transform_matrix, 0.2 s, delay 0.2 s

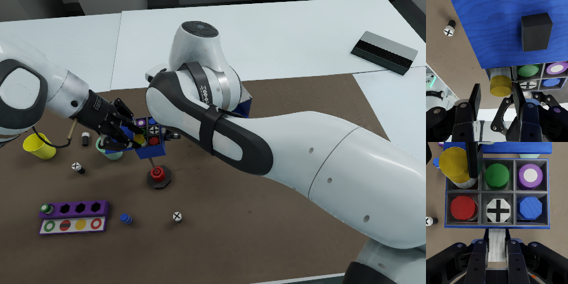R 534 92 221, -4 34 -94, 100 8 -1, 19. L 490 161 283, -6 -51 -86, 100 -10 -2, 42. Camera 145 -5 810, 51 -5 -86, -10 -99 0
right matrix: -0.074 0.997 -0.036 0.534 0.937 0.082 0.340 0.092 0.342 -0.009 -0.940 0.221; gripper: 0.019
left matrix: 0.076 0.995 -0.064 0.490 0.853 -0.098 -0.513 0.161 -0.516 -0.016 -0.856 0.283; gripper: 0.042

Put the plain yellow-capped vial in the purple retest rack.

right matrix: -0.075 0.997 -0.037 0.534 0.937 0.083 0.340 0.092 0.342 -0.009 -0.940 0.221; gripper: 0.000
left matrix: 0.085 0.995 -0.051 0.493 0.841 -0.099 -0.532 0.157 -0.535 0.002 -0.845 0.275; gripper: 0.041
